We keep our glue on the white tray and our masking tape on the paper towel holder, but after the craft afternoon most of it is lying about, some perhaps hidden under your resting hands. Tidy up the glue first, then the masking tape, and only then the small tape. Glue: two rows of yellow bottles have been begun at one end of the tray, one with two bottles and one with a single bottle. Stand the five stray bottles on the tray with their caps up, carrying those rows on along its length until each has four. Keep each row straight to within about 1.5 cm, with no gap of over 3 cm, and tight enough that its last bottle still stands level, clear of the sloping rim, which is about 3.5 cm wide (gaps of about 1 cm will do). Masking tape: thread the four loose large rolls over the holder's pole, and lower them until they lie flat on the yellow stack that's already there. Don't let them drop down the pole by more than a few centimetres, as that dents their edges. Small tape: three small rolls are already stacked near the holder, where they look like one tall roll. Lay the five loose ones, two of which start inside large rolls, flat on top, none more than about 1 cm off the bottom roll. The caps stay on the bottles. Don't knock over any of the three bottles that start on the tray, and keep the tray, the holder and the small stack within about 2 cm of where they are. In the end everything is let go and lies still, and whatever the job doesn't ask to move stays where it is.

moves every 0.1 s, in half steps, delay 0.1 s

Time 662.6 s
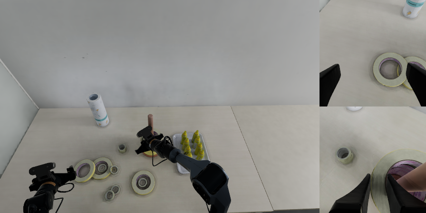C548 R481708371456569558579499561034 L390691322471566569593503535099

R501516493
R502514495
R503510496
R502504499
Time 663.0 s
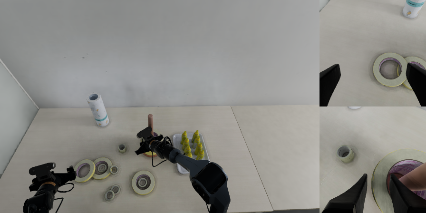C548 R481710371456570556579500561034 L390691322471566569593503535099

hold
hold
R504486495
R507470492
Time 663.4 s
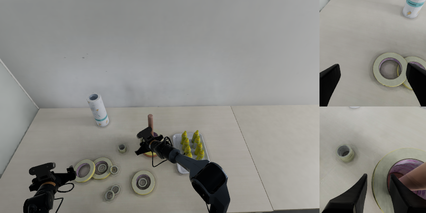C548 R481710370456570556579500561034 L390691322471566569593503535099

R514462483
R517456477
R518462467503498501500
R520474459
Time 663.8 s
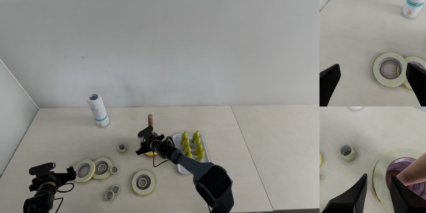C548 R483705367456570556579500561034 L390691322471566569593503535099

R519488448503496501500
R517496445503494501500
R516510427506488503500
R515520412510484506500
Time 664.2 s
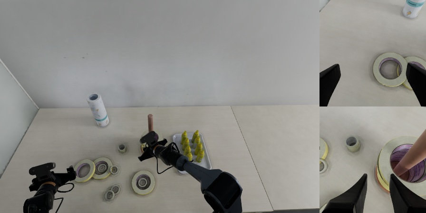C548 R487705357455570555577500564034 L390691322471566569593503535099

R515542400511478508500
R512556395510476510500
R509564410507476508500
R505564426504478507500
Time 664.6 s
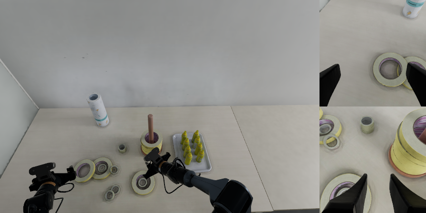C548 R490716340447568551568499573034 L390691322471566569593503535099

R497554458500486504500
R493554479497492499500
R493534492
R494516497
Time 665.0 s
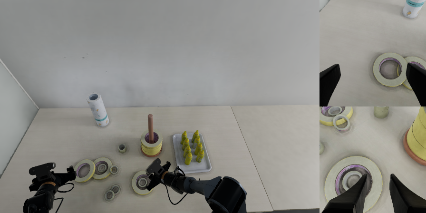C548 R490725334444568547563500577034 L390691322471566569593503535099

R497502499
hold
hold
hold
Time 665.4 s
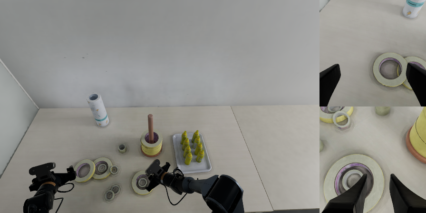C548 R490725334443568547563500578034 L390691322471566569593503535099

R497508502501504502500
R496518505501508502500
R495528507499514503500
R493532508499516503500
R495538507501514502500
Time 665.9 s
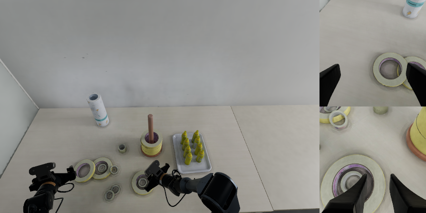C548 R489729335445568549567500574034 L390691322471566569593503535099

R495540507500510500500
R497534506
R497528504
R497514504
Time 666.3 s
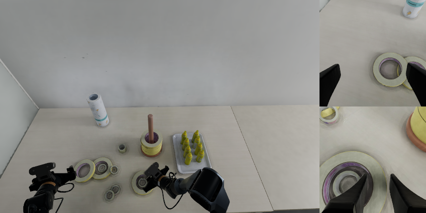C548 R489735336448568552571500571034 L390691322471566569593503535099

R498506501
hold
hold
R499502498500500500466
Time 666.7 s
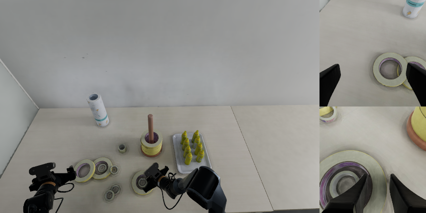C548 R488736336448567552571500571034 L390691322471566569593503535099

R499502498500500500466
R499502498498500501476
R502502499498500501476
R502502499498500501476
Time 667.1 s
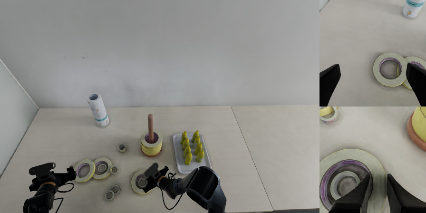C548 R488736336448567552571500571025 L390691322471566569593503535099

hold
R501482497
R502462499
R504422503
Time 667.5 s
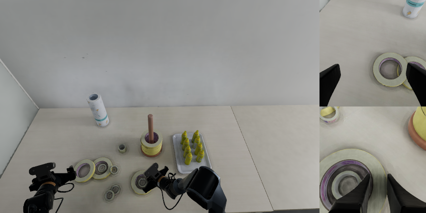C548 R488735335448568551570501571025 L390691322471566569593503535099

R504386511
R507354526504504507490
R511334535504504511490
R515326540505506513490
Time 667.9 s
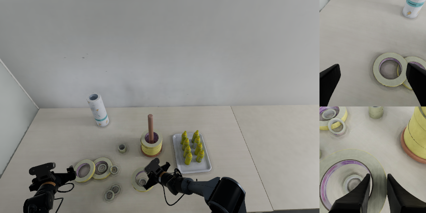C548 R490716337447568551571502571025 L390691322471566569593503535099

R517324539504504511490
R520324537505506509490
R522324536507506508490
R525324536508508507490
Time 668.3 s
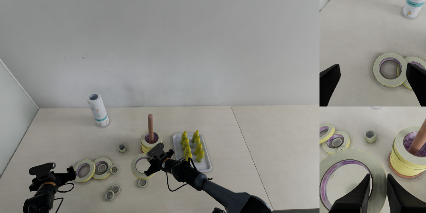C548 R492690343445565553572505569025 L390691322471566569593503535099

R528324537508510507490
R530328541507512505490
R531334542507512505490
R530354550506514503490
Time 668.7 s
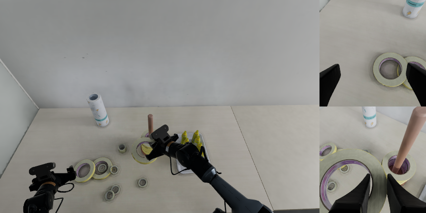C548 R496664350447561558576505565025 L390691322471566569593503535099

R527378556504516500490
R527408572503518496490
R528426583500518496490
R529444594500518496490
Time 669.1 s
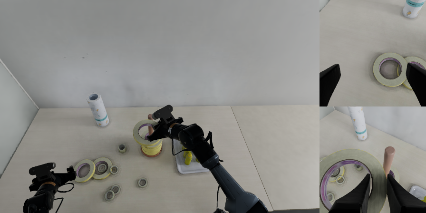C548 R499648361453562563581503558025 L390691322471566569593503535099

R529456601500520496490
R526476600499518494490
R525492598498516492490
R517514568496510493490
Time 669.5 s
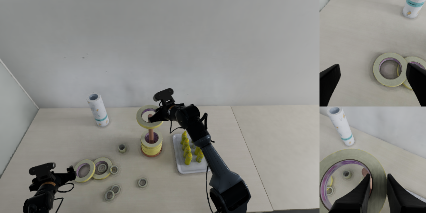C548 R502647378462566565587501550025 L390691322471566569593503535099

R510526543495506496490
R505512518
R504494507
R505482502
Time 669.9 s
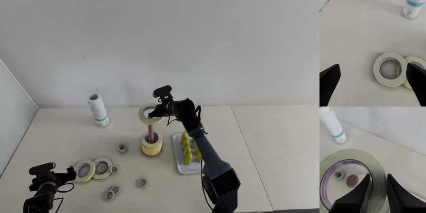C548 R502653383465570563588500548025 L390691322471566569593503535099

R505480502505502502490
R505480502505502502490
R505480502505502502490
R504482500
R504482500
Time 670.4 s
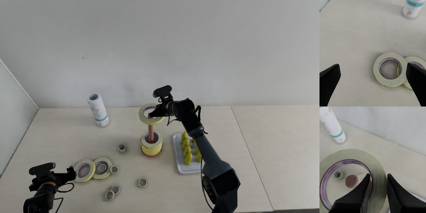C548 R503653384466570563588500548025 L390691322471566569593503535099

R503484501
R503484501
R502488499
R500494500
hold
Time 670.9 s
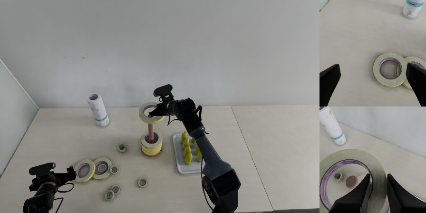C548 R503651384465568564588500548025 L390691322471566569593503535099

hold
hold
R497516504500488500490
R493532508501476502490
R493568508500478500490
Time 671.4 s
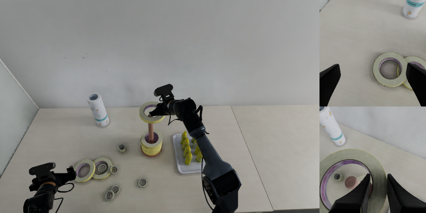C548 R504651385463567564586499550025 L390691322471566569593503535099

R490600503498486501490
R491628500496492500490
R494640501
R496644500
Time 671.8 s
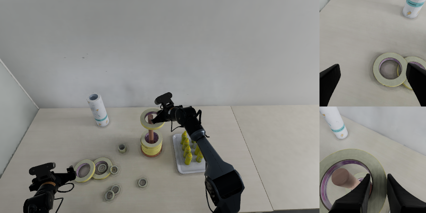C548 R503670385459568560583500556025 L390691322471566569593503535099

R496646500
R496636500
R495630503
R492614502
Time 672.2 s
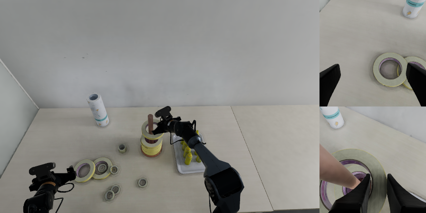C548 R503691385458567561583500556025 L390691322471566569593503535099

R488598502
R487574498
R490558494
R491544491
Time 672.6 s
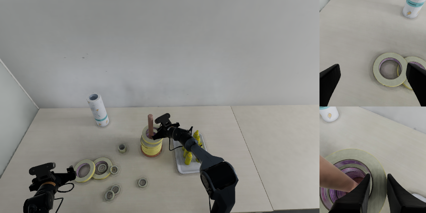C548 R503702387459567562583500555025 L390691322471566569593503535099

R492538490
R494530490
R495526487
R495524487
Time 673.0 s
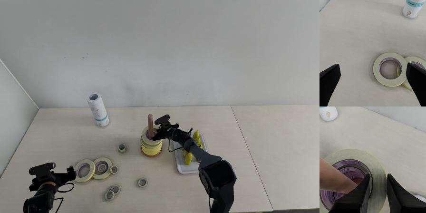C548 R503703387458566563583500555025 L390691322471566569593503535099

R495524487
R495524487495498498514
R495524487495498498512
R494520490495500498509
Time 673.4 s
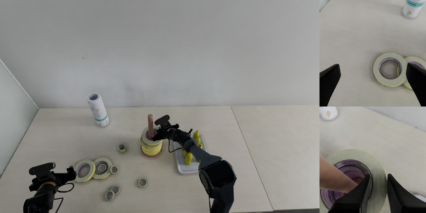C548 R502704387458566562583500555036 L390691322471566569593503535099

R498518492
R499514494
R501508497
R501504497
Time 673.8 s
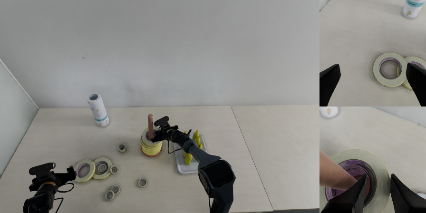C548 R502706386459568561583501555036 L390691322471566569593503535099

hold
hold
hold
hold
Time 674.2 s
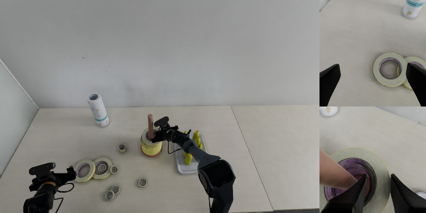C548 R502706386459568561583501555036 L390691322471566569593503535099

R505480493 L499526514504496495460
R510462485 L497550527507492492460
R535444455500502500500 L494582542510488485460
R558432428500506500500 L493600550513486482471
